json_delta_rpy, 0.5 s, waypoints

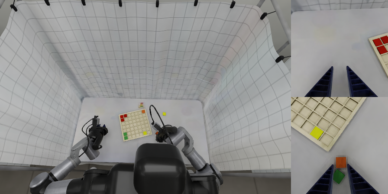R 326 -71 39, 29 37 -88, 78 -62 0, 29. L 369 340 72, 70 0 -71, 0 -100 -1, 30. Camera 58 14 1244, 42 1 -91, 2 -100 0

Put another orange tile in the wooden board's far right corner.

{"right": {"position": {"x": 0.9, "y": -1.6, "z": -28.0}, "rotation": {"roll": 0.1, "pitch": 0.0, "yaw": -0.3}}, "left": {"rotation": {"roll": -0.1, "pitch": 0.0, "yaw": -0.1}, "grip": 0.28}}
